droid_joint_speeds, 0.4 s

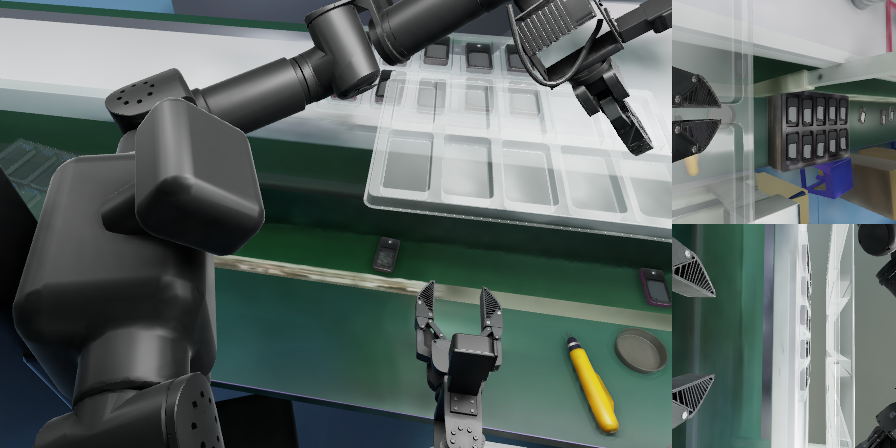R joints -19 -64 35 -129 -58 5 20, 411 -9 407, 33 94 -7, 94 -33 1, 71. L joints -103 15 -47 -47 89 82 31, 698 101 557, 67 -24 -70, -34 -94 -1, 12. Camera 159 -400 1016, 11 67 -73, 99 -17 -1

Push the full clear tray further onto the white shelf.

[0.72, -0.50, -0.33, 0.36, -0.10, -0.82, 0.45, 0.35, 0.14, -0.38, -0.22, 0.13, 0.17, -0.43, 0.24, 1.00]
